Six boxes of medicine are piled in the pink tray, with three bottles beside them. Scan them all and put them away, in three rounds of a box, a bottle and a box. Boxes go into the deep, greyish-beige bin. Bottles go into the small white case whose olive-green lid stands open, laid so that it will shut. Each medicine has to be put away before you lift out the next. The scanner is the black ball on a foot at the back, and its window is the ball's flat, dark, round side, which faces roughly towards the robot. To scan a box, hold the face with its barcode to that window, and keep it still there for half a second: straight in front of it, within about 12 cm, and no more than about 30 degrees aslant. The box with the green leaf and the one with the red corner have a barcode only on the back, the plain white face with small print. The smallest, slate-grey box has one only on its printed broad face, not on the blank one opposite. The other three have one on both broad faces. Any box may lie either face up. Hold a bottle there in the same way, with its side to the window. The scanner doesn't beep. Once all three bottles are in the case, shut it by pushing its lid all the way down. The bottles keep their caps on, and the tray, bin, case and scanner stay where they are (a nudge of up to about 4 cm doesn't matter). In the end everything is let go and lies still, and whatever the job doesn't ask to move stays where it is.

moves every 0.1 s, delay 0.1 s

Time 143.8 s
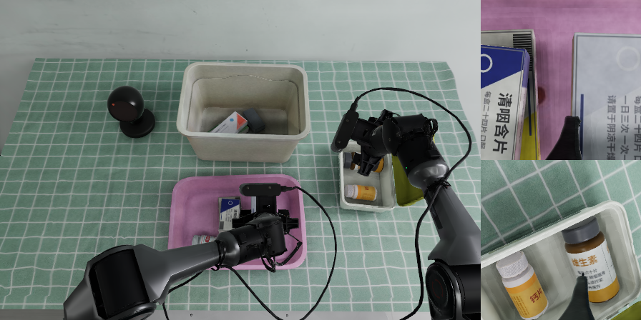C563 R572676353504592539537462585058 L514700320505590543600495498056

L471471513502497485500
L470478514503497484500
L469481514503496483500
L468484514504496483500
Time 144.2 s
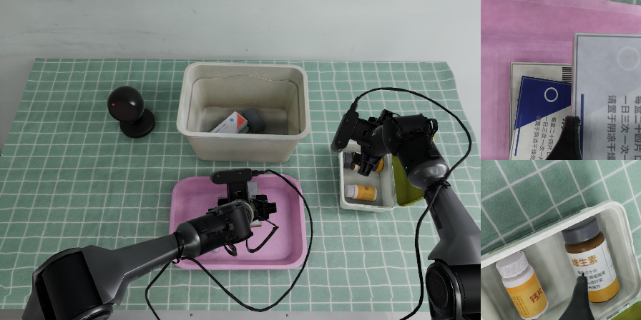C563 R572676353504592539537462585058 L503692324515588545598482503056

L468485514504495483500
L468486514505495484500
L468486515506495484500
L467487515507494484500
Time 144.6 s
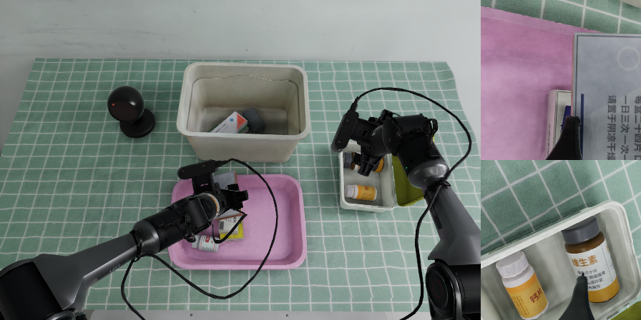C563 R572676353504592539537462585058 L490690329525584549594467509056

L467488515508493485500
L467487516509491484500
L468486517510490484500
L467485518512488484500
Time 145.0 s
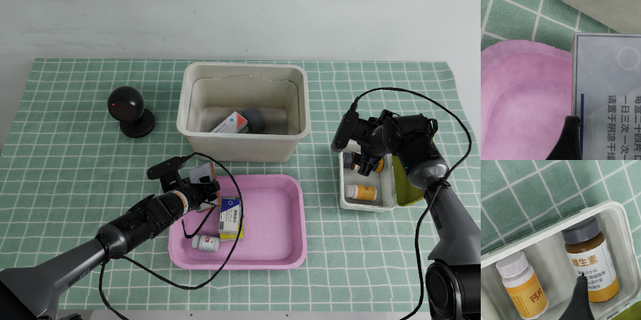C563 R572676353504592539537462585058 L477689334532576556587452515056

L466485518513487485500
L465486519514486487500
L464486520515485489500
L463487521516484492500
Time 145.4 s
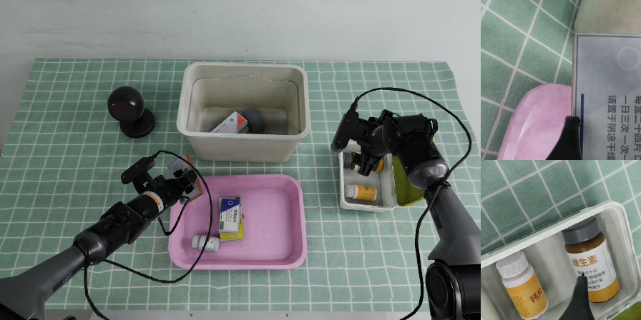C563 R572676353504592539537462585058 L465688339533565568576438522056

L462487522516484494500
L462487523516483494500
L462489524516481494500
L462490524515480494500
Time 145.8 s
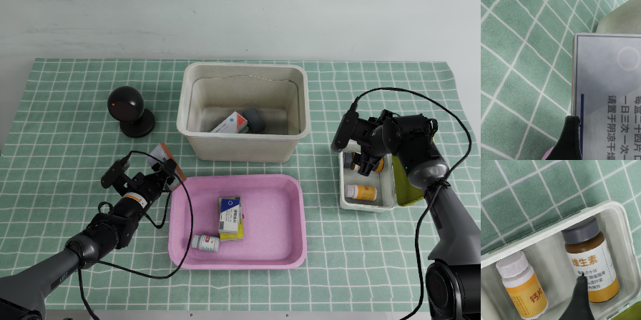C563 R572676353504592539537462585058 L453686345524551582566429525056

L462491524515479495500
L462490523515479496500
L462490522515479496500
L462490521515479496500
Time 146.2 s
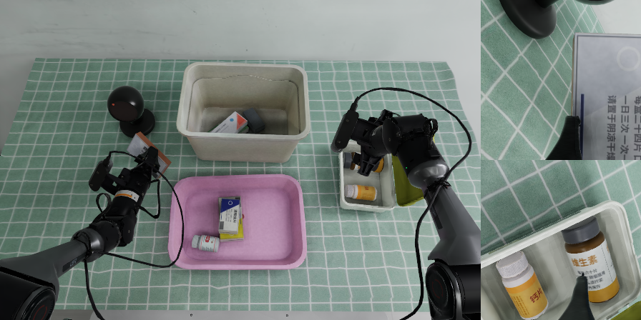C563 R572676353504592539537462585058 L442685352508538592556422528056

L463490520515479497500
L473489516512484497500
L476488515511486498500
L478489514510487498500
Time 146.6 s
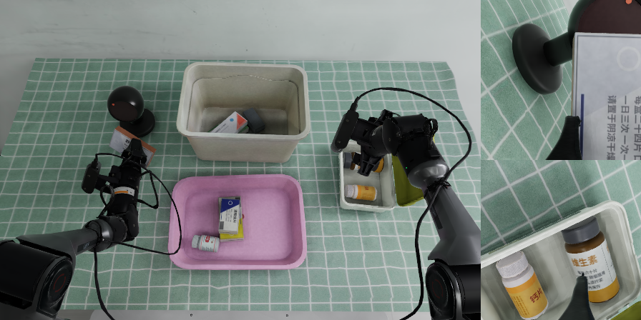C563 R572676353504592539537462585058 L432685357490527596548417528056

L479490513510487498500
L482490510509489498500
L484490509508491498500
L487491508507492498500
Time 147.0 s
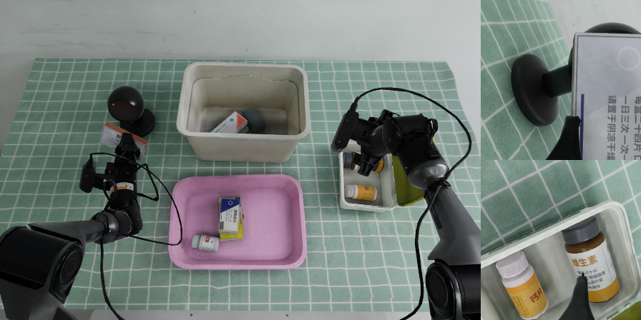C563 R572676353504592539537462585058 L427684360480520596543414527056

L488491508507492499500
L488492507506492499500
L488492506506493499500
L489492506506493499500
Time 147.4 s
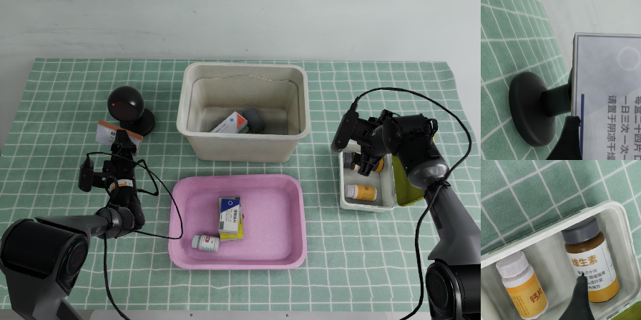C563 R572676353504592539537462585058 L424684362474517595540412526056

L491492506506494499500
L493492504505496500500
L496493503504497500500
L497493502503498500500
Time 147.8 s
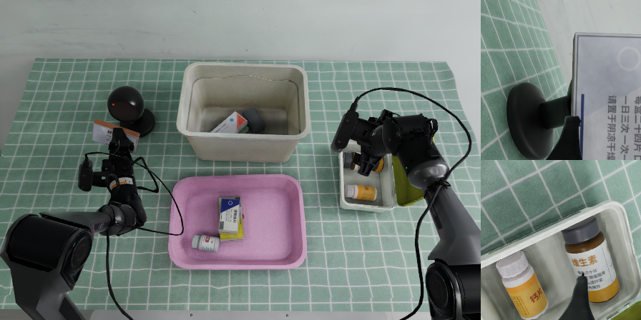C563 R572676353504592539537462585058 L422684363470514594538411525056

L497494502502498500500
L497493502502498500500
L498494502
L499496501
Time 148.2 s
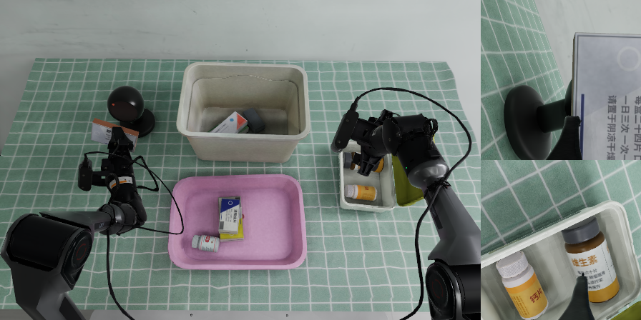C563 R572676353504592539537462585058 L422683364469513594537411525056

L499497500
hold
hold
hold
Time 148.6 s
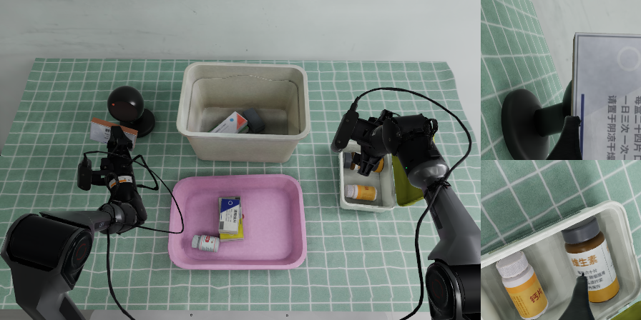C563 R572676353504592539537462585058 L421682364468512594538411525056

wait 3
L507492503499504501500
L514486506497509503500
L523479509494514505500
L530476511492518506500
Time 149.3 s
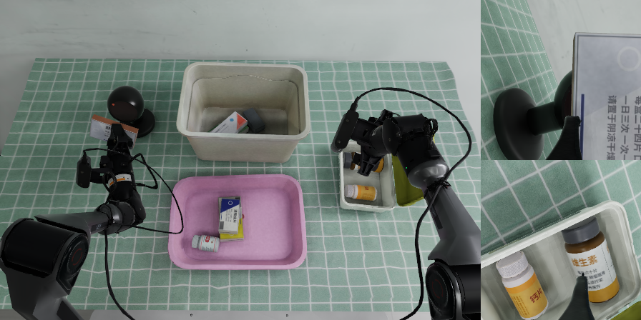C563 R572676353504592539537462585058 L423679365472513595540412524056

L534474512490520507500
L535474511490520508500
L535475510490520508500
L535475509490520509500
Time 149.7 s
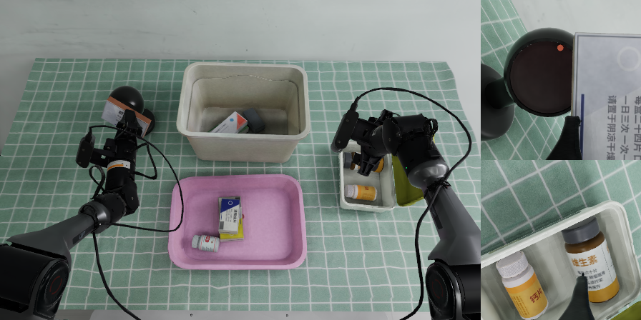C563 R572676353504592539537462585058 L433670369490519598551416522056

L535475509490520509500
L535475508490520510500
L534473509491519509500
L533471509492517509500
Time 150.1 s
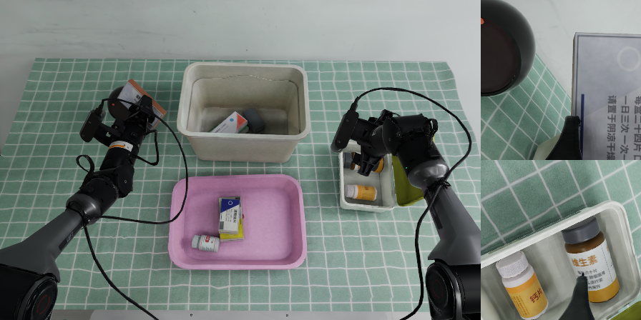C563 R572676353504592539537462585058 L444660372509528596562423517056

L535474509493516510500
L537479509492516511500
L542493507489517513500
L546509506486518514500
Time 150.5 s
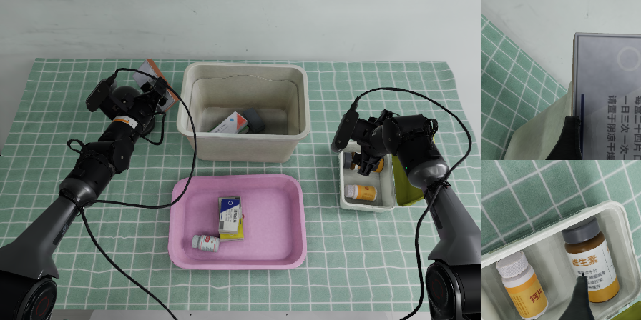C563 R572676353504592539537462585058 L454649376522534591571430509056

L545522506486516516500
L543527507488515516500
L539529508489514518500
L537531508490513518500
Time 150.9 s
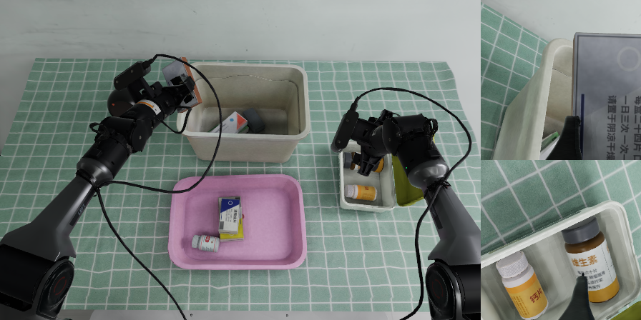C563 R572676353504592539537462585058 L468653379531548582583444503056

L535533508490513520500
L533534508490513521500
L532534507489513522500
L530534506489513522500
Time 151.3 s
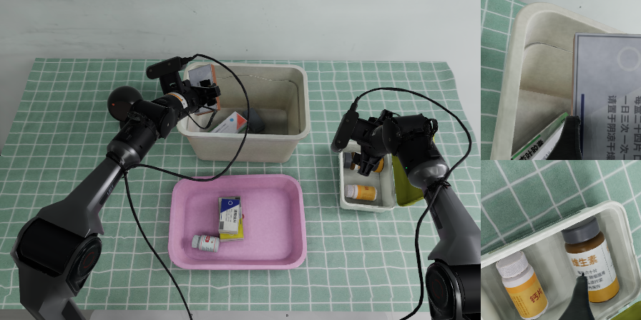C563 R572676353504592539537462585058 L480661383531561573592461494056

L528535504489512522500
L527537504490512522500
L522541503490512521500
L518544503490512520500
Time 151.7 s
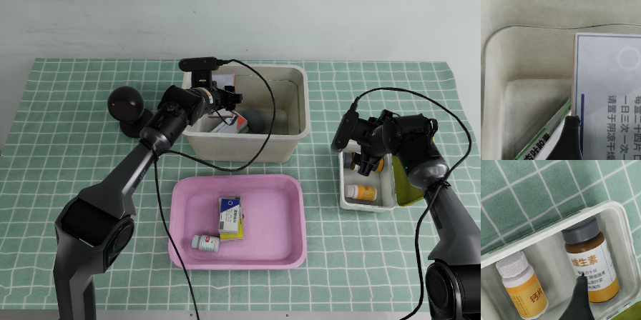C563 R572676353504592539537462585058 L490671386525574563597481483056

L509546501489511517500
L503546500489510515500
L498543498490508511500
L496538497491506508500
